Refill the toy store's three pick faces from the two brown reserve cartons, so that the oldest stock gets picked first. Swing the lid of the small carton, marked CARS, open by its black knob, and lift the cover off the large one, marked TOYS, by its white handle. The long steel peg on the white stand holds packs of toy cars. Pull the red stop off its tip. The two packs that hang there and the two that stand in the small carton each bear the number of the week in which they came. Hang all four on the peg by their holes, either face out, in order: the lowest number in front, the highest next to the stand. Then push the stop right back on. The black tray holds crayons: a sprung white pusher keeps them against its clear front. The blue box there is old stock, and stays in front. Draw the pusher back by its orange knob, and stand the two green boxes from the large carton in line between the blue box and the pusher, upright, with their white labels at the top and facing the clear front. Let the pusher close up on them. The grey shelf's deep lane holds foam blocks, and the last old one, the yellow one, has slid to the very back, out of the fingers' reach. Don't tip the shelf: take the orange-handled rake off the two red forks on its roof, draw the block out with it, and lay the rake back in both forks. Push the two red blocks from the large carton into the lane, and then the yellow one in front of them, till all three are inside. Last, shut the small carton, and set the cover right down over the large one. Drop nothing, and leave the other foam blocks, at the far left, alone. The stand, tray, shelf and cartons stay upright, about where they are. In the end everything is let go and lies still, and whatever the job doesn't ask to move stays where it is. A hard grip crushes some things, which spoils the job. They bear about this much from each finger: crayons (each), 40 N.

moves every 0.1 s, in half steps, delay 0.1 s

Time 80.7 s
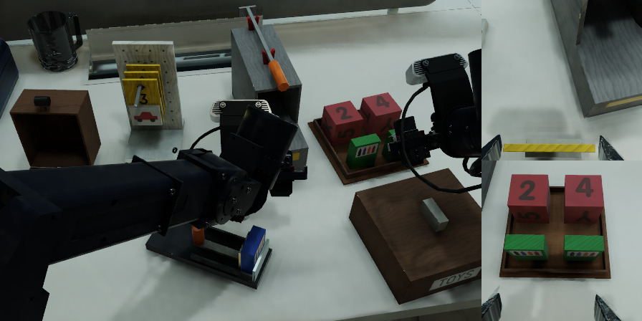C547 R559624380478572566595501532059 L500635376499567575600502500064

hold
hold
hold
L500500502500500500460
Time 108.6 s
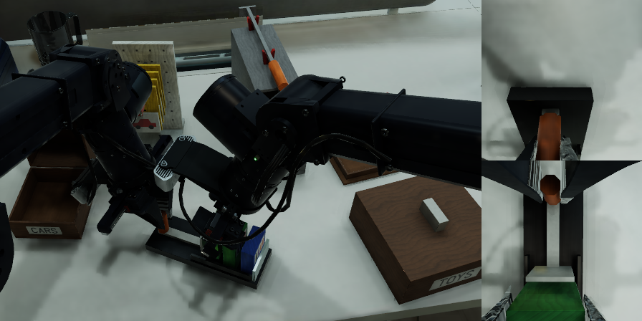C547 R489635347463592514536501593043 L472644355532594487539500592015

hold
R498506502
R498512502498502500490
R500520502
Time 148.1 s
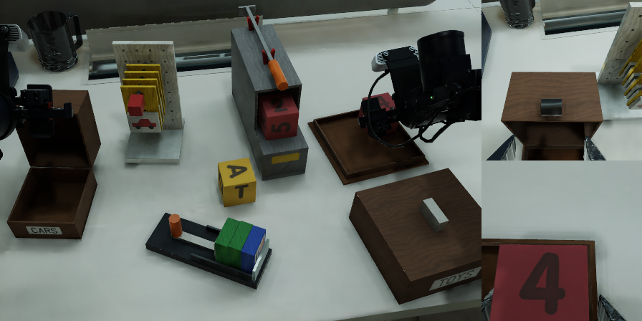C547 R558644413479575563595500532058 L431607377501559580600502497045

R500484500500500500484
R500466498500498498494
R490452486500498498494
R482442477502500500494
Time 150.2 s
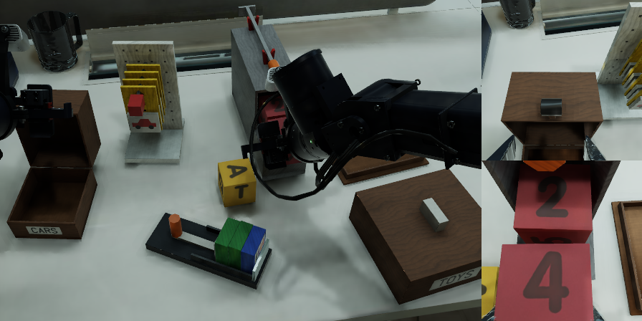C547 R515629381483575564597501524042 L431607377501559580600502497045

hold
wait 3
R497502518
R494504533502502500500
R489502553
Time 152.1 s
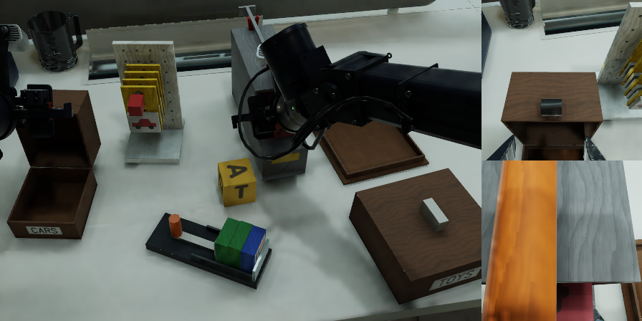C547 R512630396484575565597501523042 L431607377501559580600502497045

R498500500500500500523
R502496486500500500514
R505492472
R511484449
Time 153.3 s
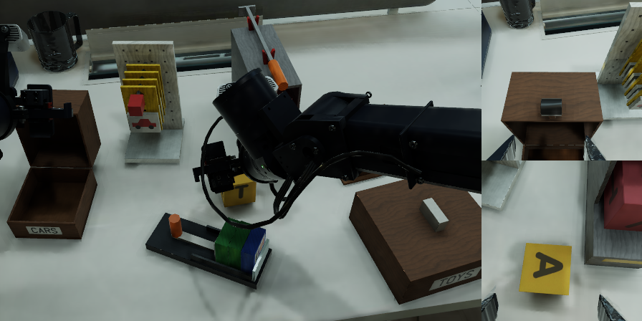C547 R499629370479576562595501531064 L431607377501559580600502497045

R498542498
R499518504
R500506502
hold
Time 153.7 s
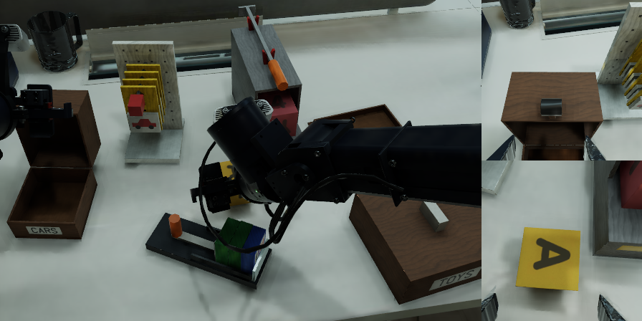C547 R499635369480576562595501530064 L431607377501559580600502497045

hold
hold
hold
hold
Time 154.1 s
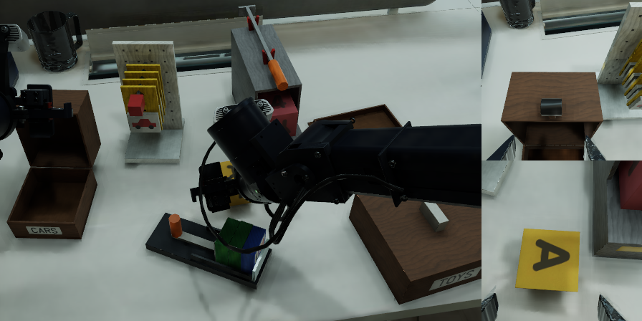C547 R499635369480576562596501529064 L431607377501559580600502497045

hold
hold
R499510508
R498520514500504500500
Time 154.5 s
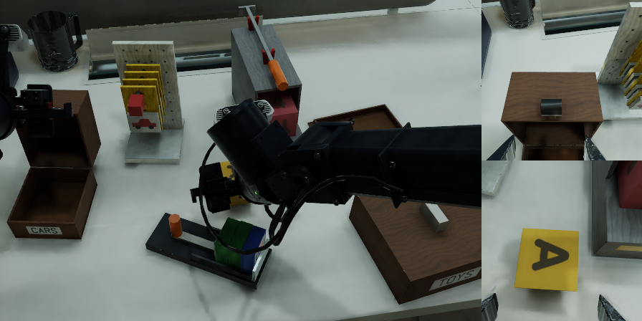C547 R499636369480575563596501529064 L431607377501559580600502497045

R494536523500506500500
R491542529500508500500
R489536529502506502500
R492528523502506502500
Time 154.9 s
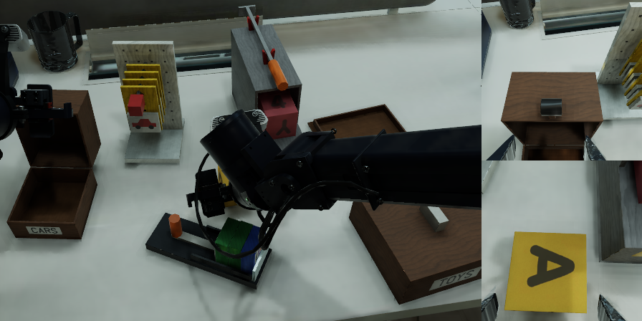C547 R497643372483576563596500526064 L431607377501559580600502497045

R495512515
R498502510
R499496506
R499496504
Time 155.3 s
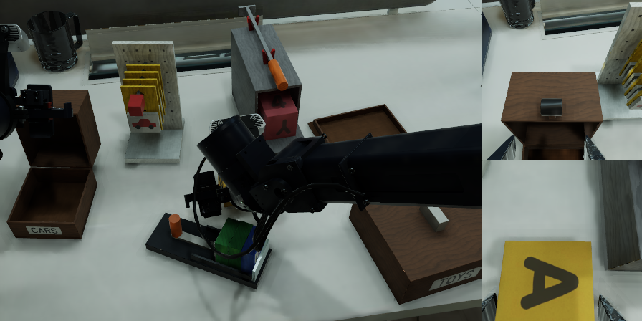C547 R497645374483575564597501525064 L431607377501559580600502497045

hold
hold
hold
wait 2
R500502500500500498472
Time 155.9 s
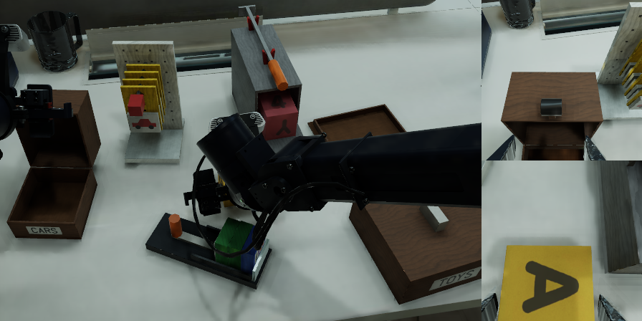C547 R496645375483575564597501524064 L431607377501559580600502497045

R500502500500500498472
R502502498500500500483
R502500498500500500494
R500500498500500500494
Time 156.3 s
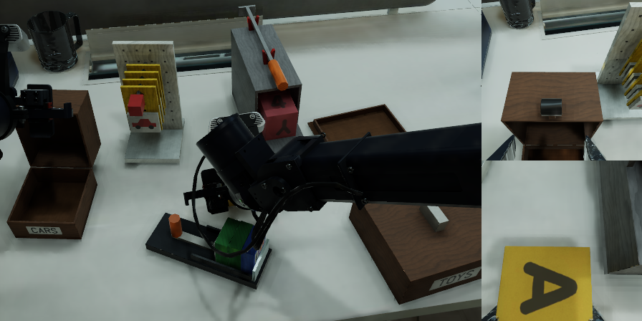C547 R497645375484575564597501524042 L431607377501559580600502497045

R500500498500500500494
R500482498500500500504
R500464498
R500424500
R499392504
R519408509
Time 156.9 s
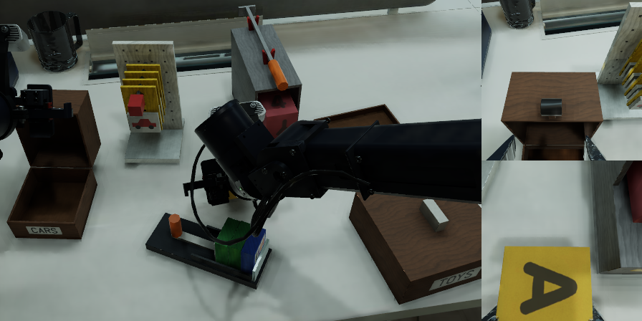C547 R497637375484575564597500524042 L431607377501559580600502497045

R541440511
R574484519
R597504527
R579506526
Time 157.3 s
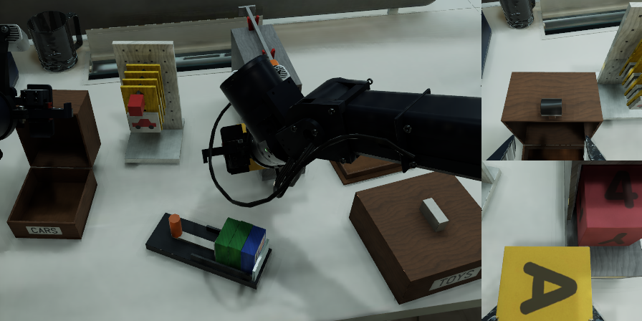C547 R507628378485576564597500522042 L431607377501559580600502497045

R549500519504494503500
R513494506504494503500
R498492502502494502500
R492492501
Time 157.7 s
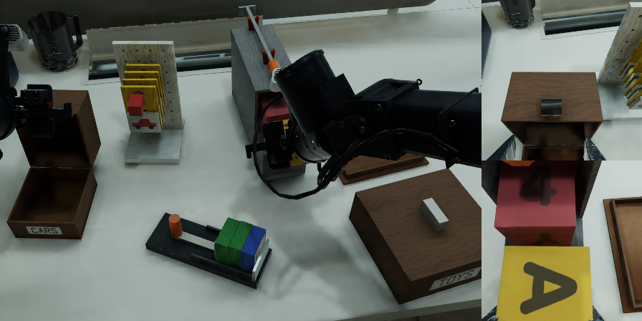C547 R517629381486576564598500522042 L431607377501559580600502497045

R492492501
R494492501
R494492501
R496494501
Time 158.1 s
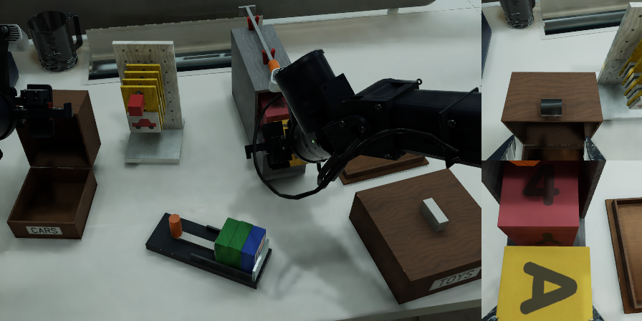C547 R517629381485576564597500523042 L431607377501559580600502497045

R496494501
R498496502
hold
hold
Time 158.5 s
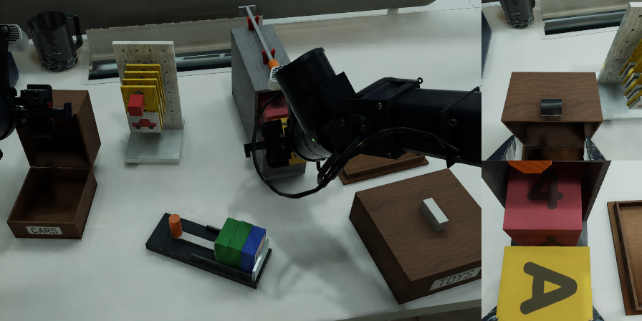C547 R516629381484575564597501524042 L431607377501559580600502497045

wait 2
R495502515
R489506530
R485510550
R488514559
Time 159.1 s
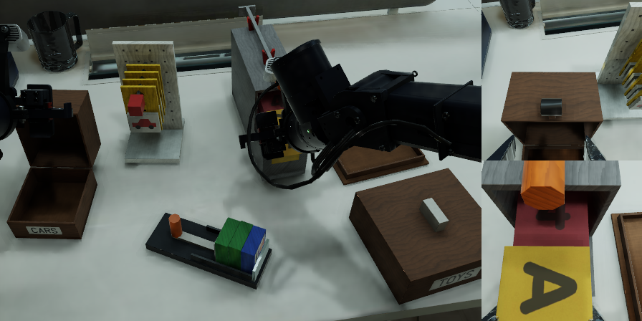C547 R514627385482574565597502524042 L431607377501559580600502497045

R490512555
R490510545
R496512522
R501512504
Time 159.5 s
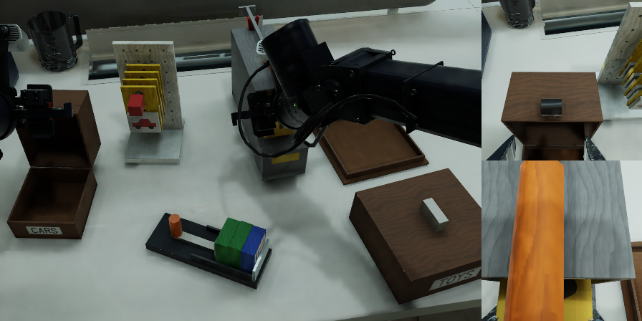C547 R512628395483574565597502524042 L431607377501559580600502497045

R502512498
R500510498
R500510498
R502510498
R502508498
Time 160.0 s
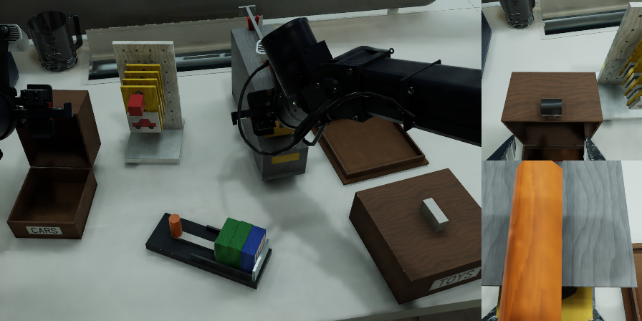C547 R512628396483575564597501524042 L431607377501559580600502497045

R500506500
hold
hold
hold
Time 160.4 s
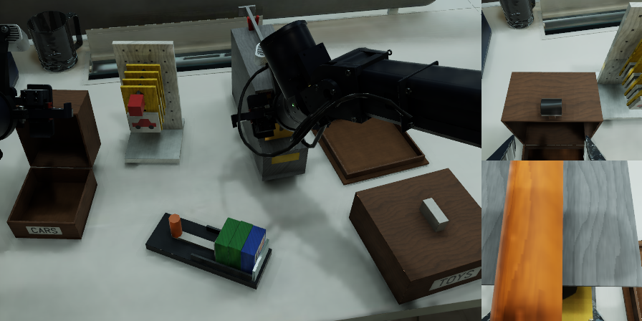C547 R512630396483575564597501524042 L431607377501559580600502497045

hold
R500498500502500498518
R500498500502500498518
R503500494506500501512
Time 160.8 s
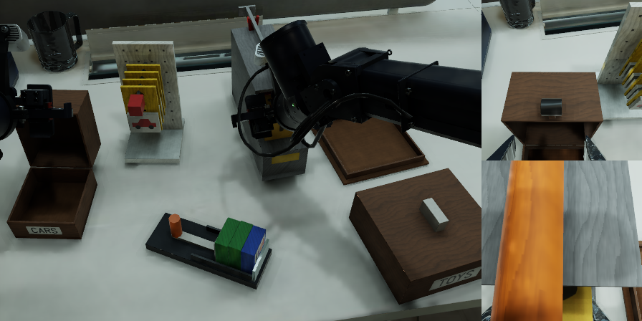C547 R512629396483575564597501525052 L431607377501559580600502497045

R504500489510500502500
R506500477519500505500
R506494468529502509500
R501492474525500508500
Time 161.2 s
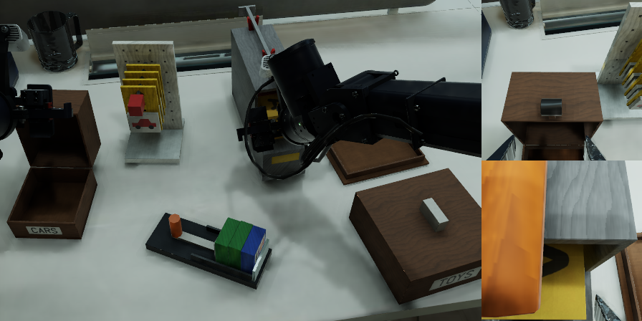C547 R514632392483571568597500524059 L431607377501559580600502497045

R498488486521500506500
R501486496513502504500
R500488500508502501500
R500490500
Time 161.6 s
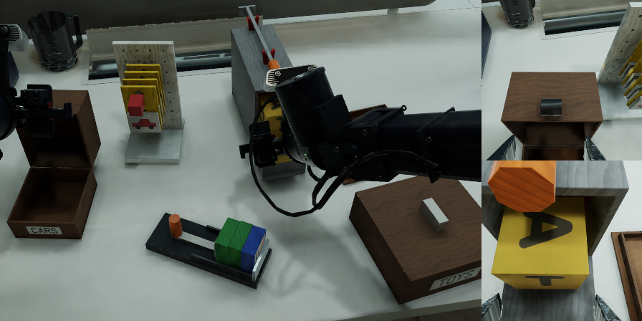C547 R514632389481563575597500524059 L431607377501559580600502497045

R500494498
R498494498
R498494498
R500494500
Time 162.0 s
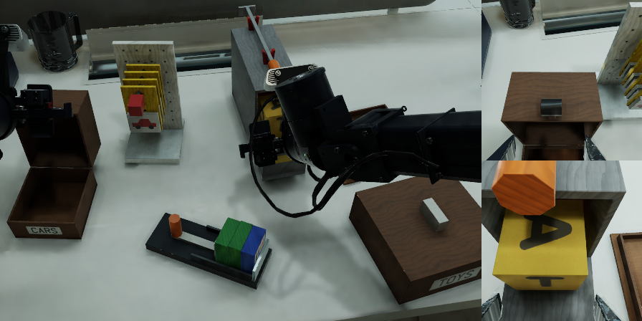C547 R514631389481563575597500524059 L431607377501559580600502497045

hold
hold
hold
R500500500500500500464
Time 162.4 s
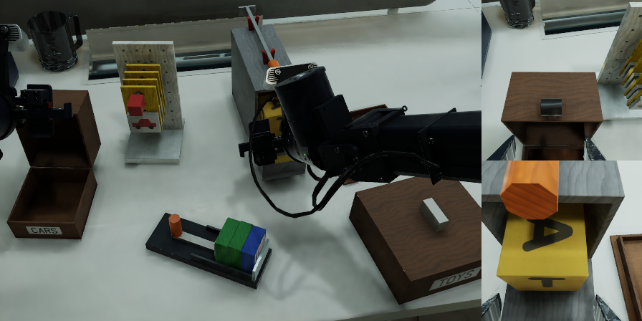C547 R514631389481562576597500524059 L431607377501559580600502497045

R500500500500500500464
R498500512500500500478
R496502524
R491502537
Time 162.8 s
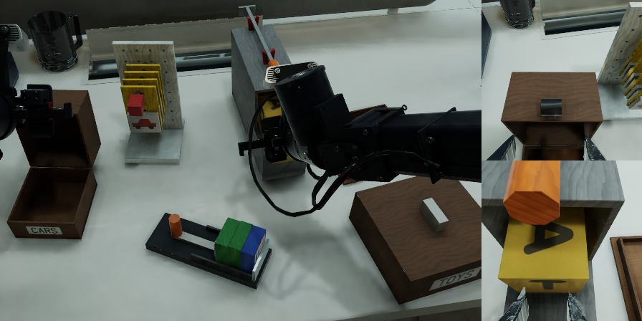C547 R514630390481562576597500524024 L431607377501559580600502497045

R490510543
R489508539
R489508530
R493510515
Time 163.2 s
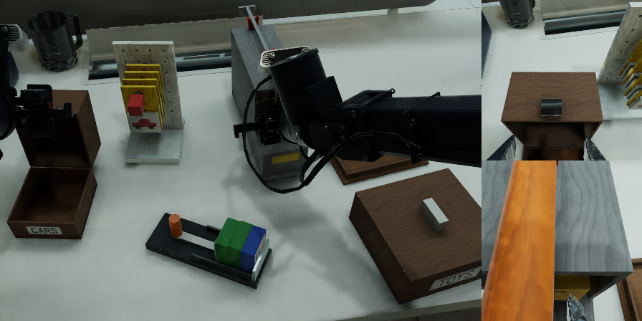C547 R512629398481561577597500524024 L431607377501559580600502497045

R495510505
R498510502
R498508500
R498508500
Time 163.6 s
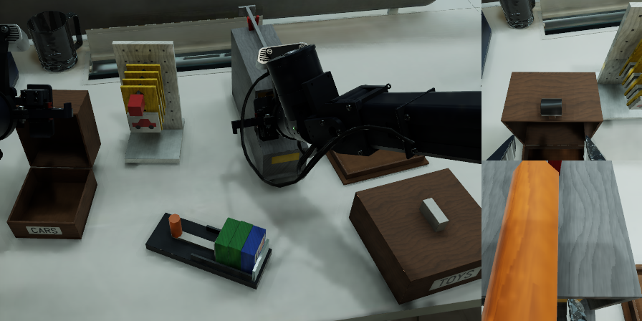C547 R511629399481561577597500524024 L431607377501559580600502497045

R498508500
R498508500
R498504500
hold
hold
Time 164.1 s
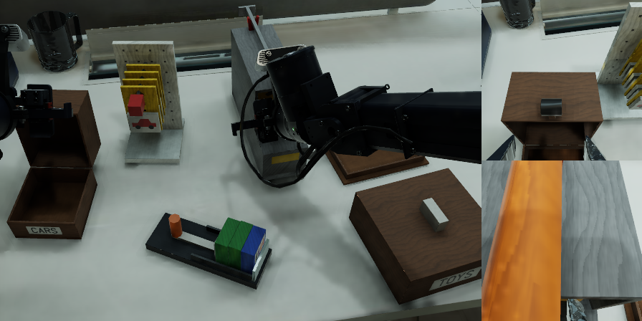C547 R511631399481562576597500524024 L431607377501559580600502497045

hold
R503494484496500501500
R506488468494500501500
R522478433486500498500
R535468405480500497500
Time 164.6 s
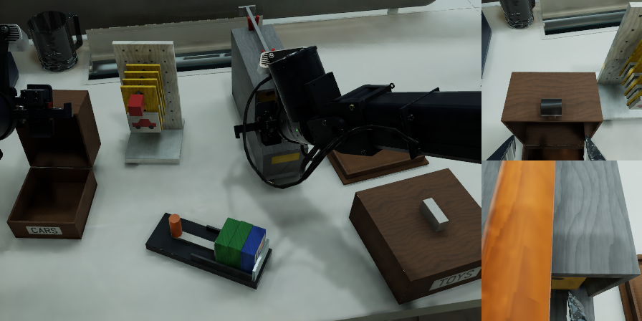C547 R513630395481565574597500525024 L431607377501559580600502497045

R568476392479498494500
R596490393481498495500
R617502401483498493500
R621502410487496496500
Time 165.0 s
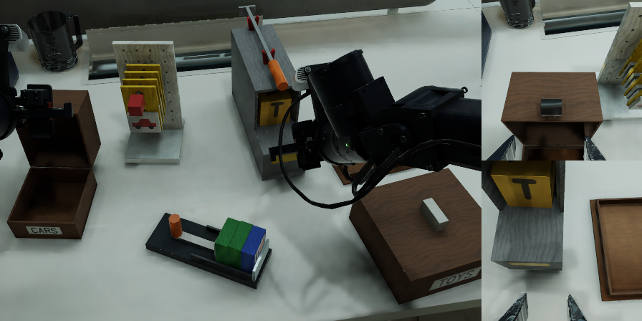C547 R527625376482574565597501526024 L431607377501559580600502497045

R621502414489492496500
R619504413487492494500
R610506416487492494500
R602508418487492494500
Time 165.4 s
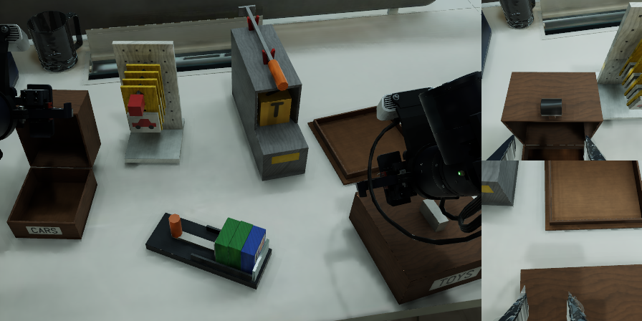C547 R551624360483578560596500527024 L431607377501559580600502497045

R572508437489492496500
R546508457492492497500
R518508477494494499500
R504506487
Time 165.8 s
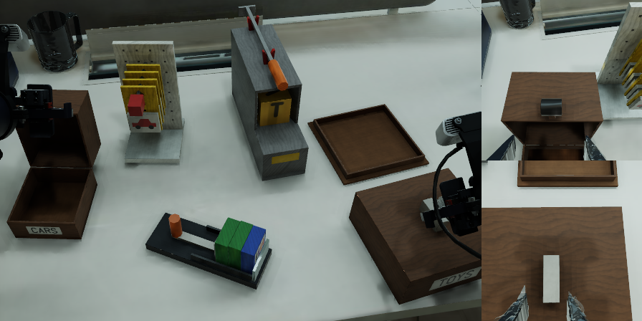C547 R564625350483581555595500530024 L431607377501559580600502497045

R499506494
R499504496
R499504496
R499504496
R499504496
hold
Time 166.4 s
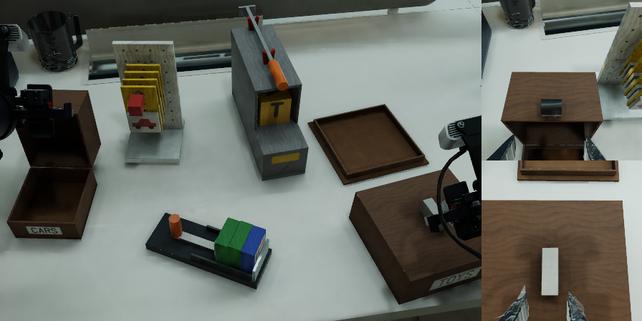C547 R564625349482582554595500531024 L431607377501559580600502497045

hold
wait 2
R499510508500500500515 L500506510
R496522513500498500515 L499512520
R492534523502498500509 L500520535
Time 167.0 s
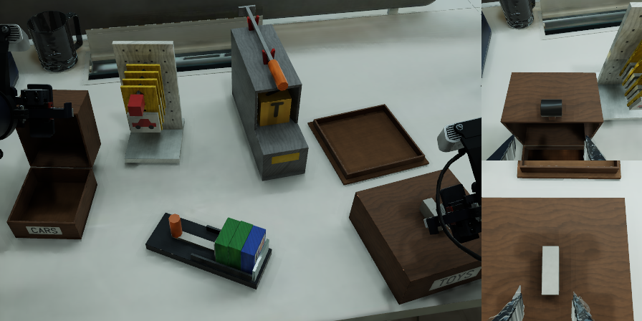C547 R564627349482583553595500531034 L431607377501560580600502497045

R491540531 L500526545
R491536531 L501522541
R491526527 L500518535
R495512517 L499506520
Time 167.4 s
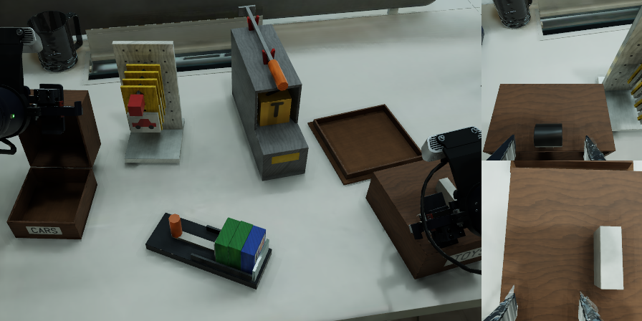C547 R562634353482583553595500532039 L431612384502560580600502496045

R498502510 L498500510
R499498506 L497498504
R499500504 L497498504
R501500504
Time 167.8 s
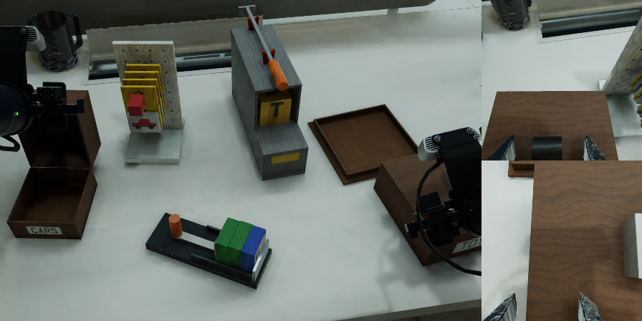C547 R562635354482582554595500532039 L431613386502560580600502496045

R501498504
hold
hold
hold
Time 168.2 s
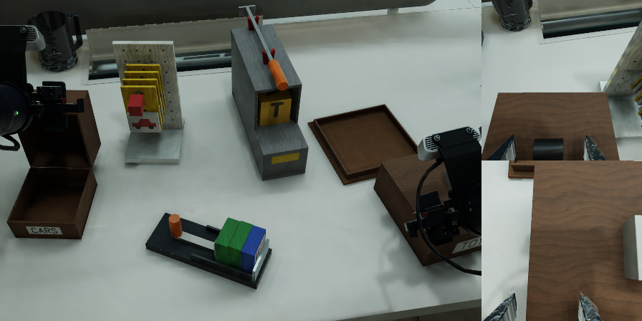C547 R562635355482582554595500532039 L431613386502560580600502496045

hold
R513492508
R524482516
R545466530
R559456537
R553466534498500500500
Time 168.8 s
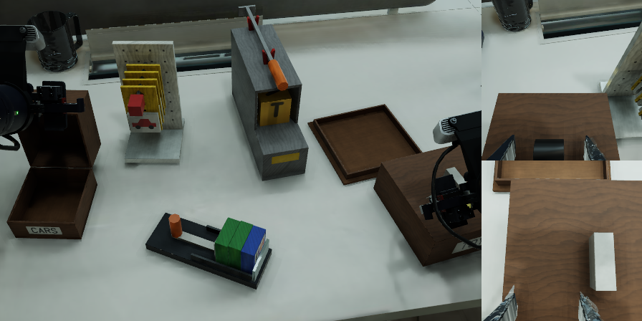C547 R569631360483582555595500530039 L431613386501560580600502497045

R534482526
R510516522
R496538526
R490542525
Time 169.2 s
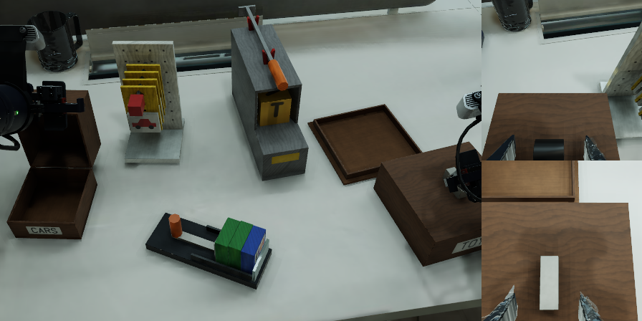C547 R575629366483582554596500530039 L431613386501560580600502497045

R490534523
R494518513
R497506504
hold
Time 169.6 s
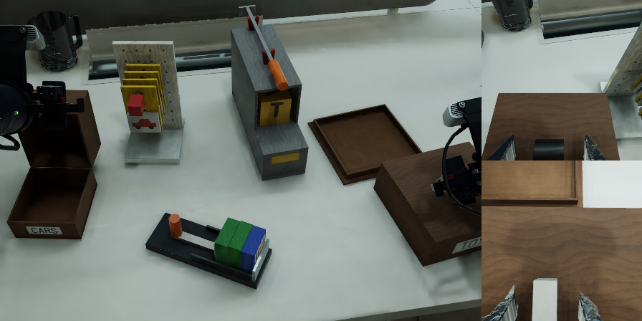C547 R574635369483582554595500531039 L431613386501560580600502497045

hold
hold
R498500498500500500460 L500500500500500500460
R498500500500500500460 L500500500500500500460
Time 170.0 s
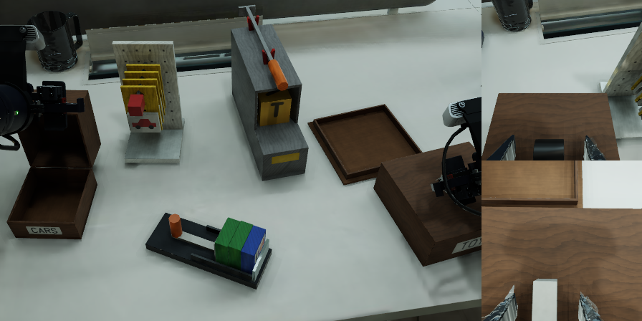C547 R574635369483582554595500531032 L431613386501560580600502497038

R500482500500500500475 L501500484500500500469
R500462500500500500487 L499500469500500500484
R487450516502500500487 L499504445498500500484
R476448532502500500487 L500508429498500500484
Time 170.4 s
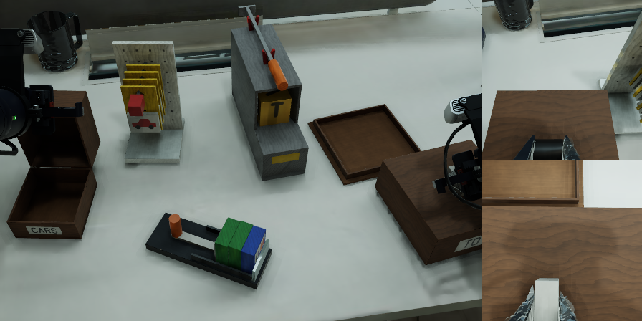C547 R573632369483583553595500531014 L431612383501559581600502497018

R449468562 L501518425
R427488583 L501526427
R416496607 L500536431
R422492622502502502490 L499542435
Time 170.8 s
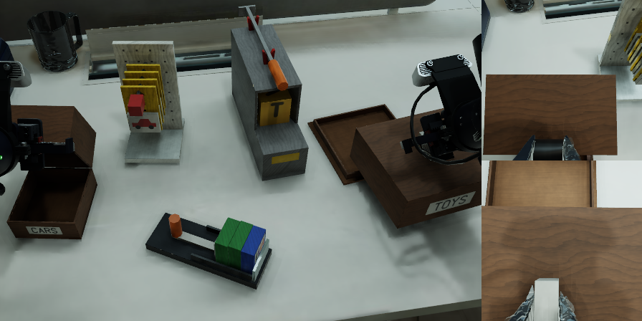C547 R562627382482583553595500532014 L430615369501559581600503497018

R443490616 L500550441
R462490603 L499556447
R481502564 L500562455
R491512531 L501566462
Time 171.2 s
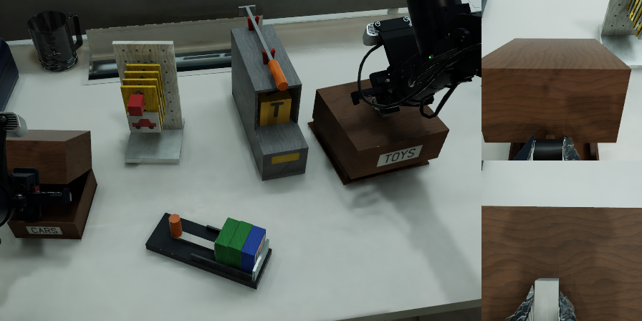C547 R551627403482583553595501532014 L430625358501560580600503497018

R498508510 L501564474
R499496508 L501558484
R499488508 L501546492
R499490506 L501532496
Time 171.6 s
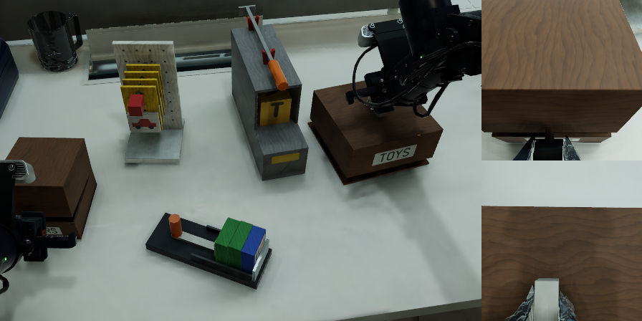C547 R551630405482583552595501531014 L430637352500560580600503498018

R499490506 L500514498
R499490506
R499492504
hold
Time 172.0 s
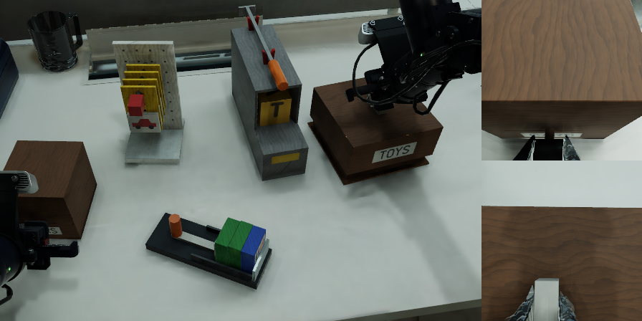C547 R551629405482583553595501531014 L430640352501560580600503497018

hold
hold
hold
L502502500500502500540
